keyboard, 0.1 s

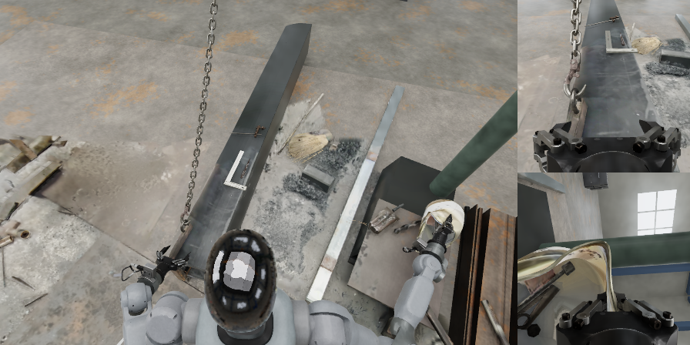R 841 1146 554, 63 7 77, 10 -99 1, 11. L -343 1225 432, 26 57 78, 95 -1 -31, 97. Camera 1382, 0 82 57, 100 0 0

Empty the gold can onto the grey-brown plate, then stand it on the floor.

R> x11
